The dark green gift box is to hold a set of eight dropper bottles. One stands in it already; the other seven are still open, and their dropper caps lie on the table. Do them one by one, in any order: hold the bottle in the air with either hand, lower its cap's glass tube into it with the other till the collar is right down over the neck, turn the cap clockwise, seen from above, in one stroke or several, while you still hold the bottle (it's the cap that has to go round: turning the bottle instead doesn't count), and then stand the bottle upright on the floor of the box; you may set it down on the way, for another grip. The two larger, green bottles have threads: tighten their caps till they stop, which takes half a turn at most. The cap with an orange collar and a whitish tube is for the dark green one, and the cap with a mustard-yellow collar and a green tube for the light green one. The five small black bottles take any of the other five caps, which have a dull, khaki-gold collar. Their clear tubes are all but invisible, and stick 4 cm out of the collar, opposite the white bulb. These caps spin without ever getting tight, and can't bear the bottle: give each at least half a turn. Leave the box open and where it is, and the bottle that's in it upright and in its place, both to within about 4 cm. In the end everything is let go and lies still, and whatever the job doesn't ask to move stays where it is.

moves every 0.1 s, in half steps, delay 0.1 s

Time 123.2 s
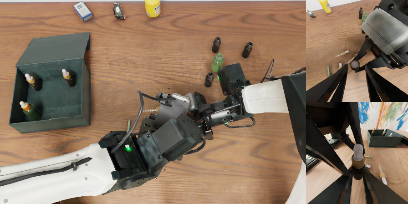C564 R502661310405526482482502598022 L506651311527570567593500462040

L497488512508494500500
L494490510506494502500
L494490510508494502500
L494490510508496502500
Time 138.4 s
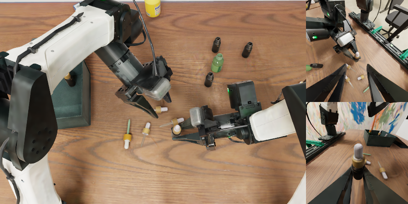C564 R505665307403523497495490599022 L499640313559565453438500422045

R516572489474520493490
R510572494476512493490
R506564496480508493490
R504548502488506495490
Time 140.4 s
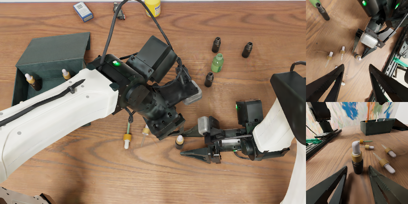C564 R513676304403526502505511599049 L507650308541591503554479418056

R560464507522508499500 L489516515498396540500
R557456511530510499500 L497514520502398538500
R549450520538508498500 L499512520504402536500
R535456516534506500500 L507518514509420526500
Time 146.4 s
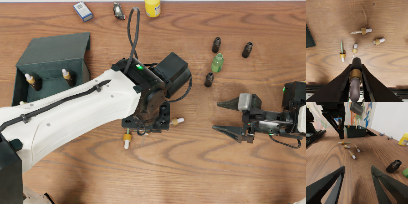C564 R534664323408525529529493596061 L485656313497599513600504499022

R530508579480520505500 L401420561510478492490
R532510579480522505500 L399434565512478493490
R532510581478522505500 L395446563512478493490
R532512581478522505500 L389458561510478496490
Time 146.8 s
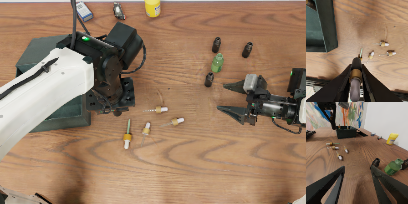C564 R539663336411524538537493593061 L465650322495599513598503517022

R532512583480522505500 L387462562510478496490
R532514583482522505500 L387464562510478498490
R534516580480524505500 L387470562508478498490
R532518577482522505500 L385478562506478500490
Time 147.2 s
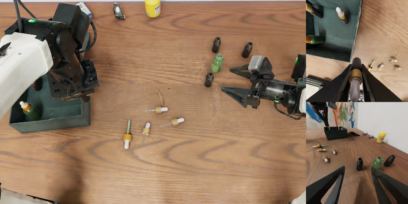C564 R543662349414524545546495589061 L444647331493599514594501535022

R530518573484522505500 L383484562504478500490
R521526563484518505500 L391486557504480500490
R517532555484516505500 L399488555504482500490
R506540540486512503500 L432506541504490500490
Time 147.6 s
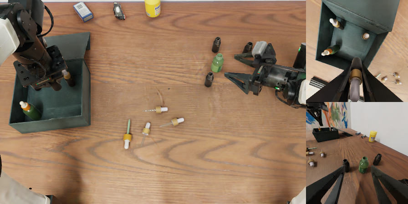C564 R547662359418524551552498585061 L425648339491599512587502550022

R499544528488510503500 L459522528506496500490
R495540518490506502500 L483522519
R493536516490504502500 L494522506
R493528512492504500500 L500516500
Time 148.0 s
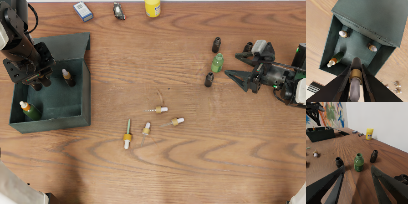C564 R548666361419525553555500583061 L420652342490599514585501552022

R493522512494502500500 L500508502
R490520510494502500500 L498502502
R490518510494502500500 L498502504
R490520508494502500500 L498502504
R490518508
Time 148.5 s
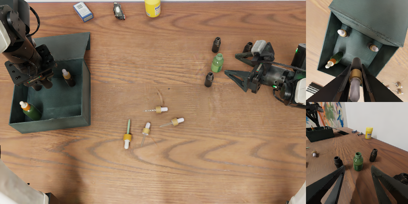C564 R548667362420525554556500583061 L420653342491599514585501552022

R492516506
R496510504
R498504504
hold
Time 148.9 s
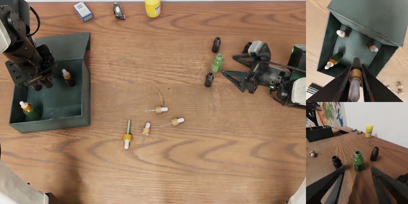C564 R547669362420526554556502583061 L420653342491599514586501551022

hold
hold
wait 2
L500516498498498502490
L500532494
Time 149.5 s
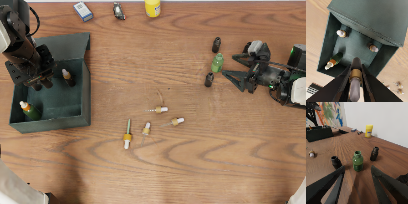C564 R547669362420527554557502582061 L420653343491598515586500551022

L500562490
L501582488494500502490
L501582488494500502490
L501574486492498502490
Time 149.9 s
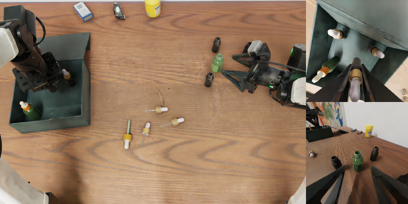C564 R547669362420527554557502582061 L420665343491599515586500551022

L500552490
L500540492
L500530492
L498526492
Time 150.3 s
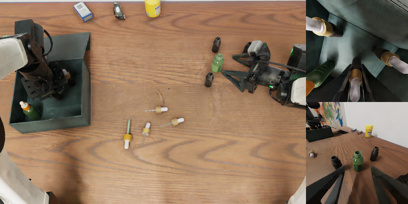C564 R547669362420527554557502582061 L420673342491599513586501551022

L498518492
L498510494
L498508492
L498508492
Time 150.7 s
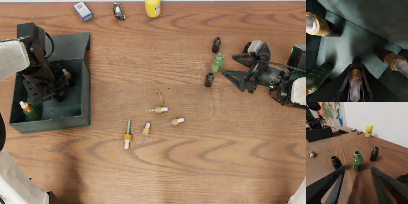C564 R547669362420527554557502582061 L420674342491599513586501551022

L498506492498498502516
L498502492498498502516
L498486494498498502510
L496468502
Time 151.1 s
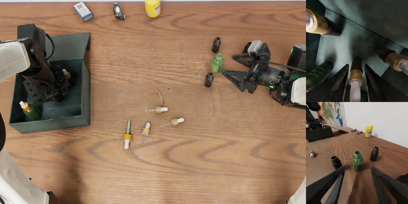C564 R547669362420527554557502582061 L420675342491599513586501551036

L496438506
L493404520504498504500
L493372530512498505500
L493350528516498505500
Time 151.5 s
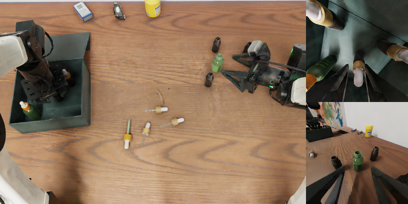C564 R547669362420527554557502582061 L420668339492600505586504551036

L527362519523506513500
L563384513527516519500
L604420493529524525500
L621446476529528527500
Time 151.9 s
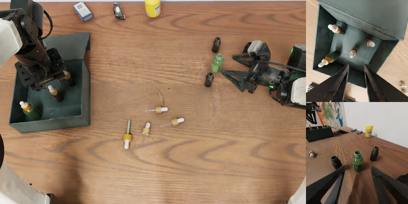C564 R547669362420527554557502582061 L430652341487598516590505543036

L620470458531526527500
L612478453537524524500
L601490441541522520500
L595498435545522518500
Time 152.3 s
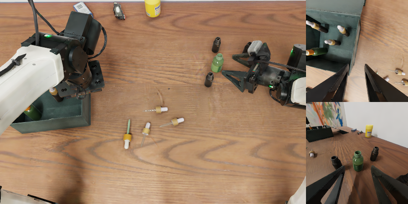C564 R547669362420527554557502582061 L453652333482592535597509524036

L585512426547522512500
L574522420548522506500
L554532411548520500500
L542536410550520494500
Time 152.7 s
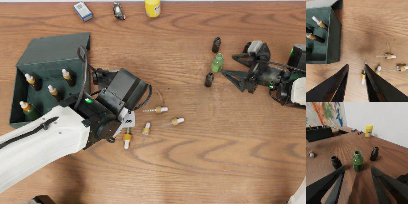C564 R547669362420527554557502582061 L471659319491580559600508505036

L522534421544516490500
L507530434537512488500
L496522464528502493500
L491516486518496495500
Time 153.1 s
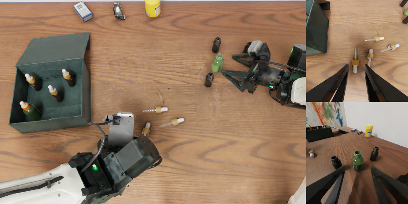C564 R547669362420527554557502582061 L475668305504569572600502493036

L492504502512494497500
L492498502508496500500
L496492502508498500500
L500490502506498500500
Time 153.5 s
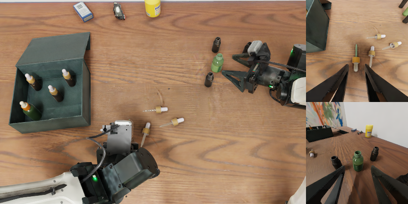C564 R547669362420527554557502582061 L474670305503567574600501495036

L500490502506498500500
L500490502
L500490502
L500492502
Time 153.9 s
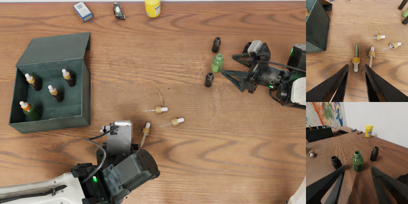C564 R547669362420527554557502582061 L474669305503565576600501495036

L500494502
L502496502
L502496500
hold
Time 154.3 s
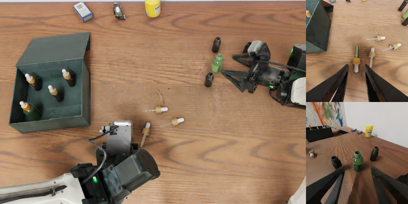C564 R547669362420527554557502582061 L474669305502565576600502496036

L502498500
L502498502
hold
R492508504 L502510504500500500507
R484516511 L500520508500502500507
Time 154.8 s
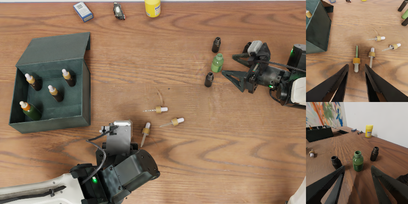C564 R547669363420526554556501583061 L474669306503564577600501496039

R473528519 L497540514
R467534526 L487560513496504508500
R467528528494504502500 L483564513493506512500
R471520527492506502500 L484558511491506512500
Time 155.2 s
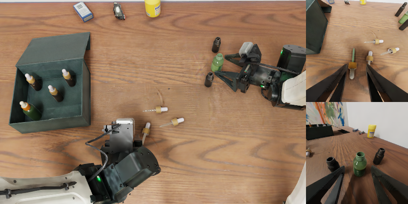C564 R540673365418525552553499585061 L476673310505561579600497497042

R487510523492508500500 L488540503490506510500
R499506516492508500500 L490528494490508508500
R509504512494508500500 L494518492492506504500
R508504508494508500500 L494516494492506504500
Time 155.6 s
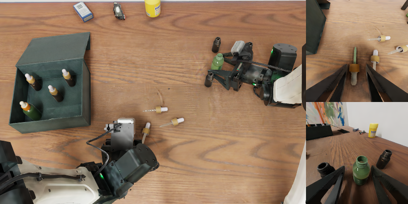C564 R538674367418525552554500584061 L475676311504562578600500496042

R508506508494508500500 L496514494494504502500
R508506508496508500500 L496514494494504502500
R506504506496506500500 L496512494494504502500
R504504504 L496510496
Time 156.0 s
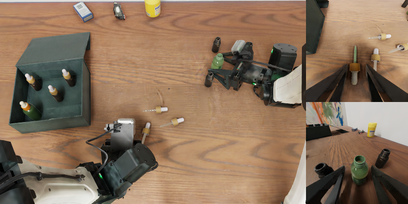C564 R538674368419526553555502583061 L475677310504564577600500494042

L498506498
hold
hold
hold
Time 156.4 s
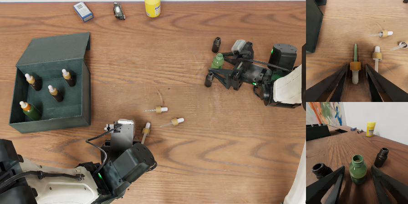C564 R539674368420526554557502582061 L474678310505565576600501493042

hold
R500500498500498500460 L500500500502498500468
R500500498500498500460 L500500500502498500468
R500500498500498500480 L500498500502498500485
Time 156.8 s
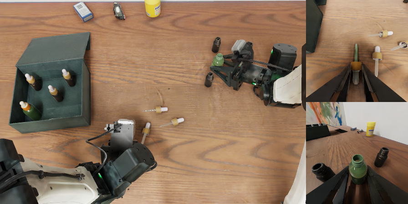C564 R539674368420526554557503582033 L474679310504565576600501493022

R500498498502500500487 L498498502502498500489
R500498498502498500487 L498498502502498500489
R500500498502498500487 L498498502502498500489
R508492494 L498486504
R512484489 L498476506
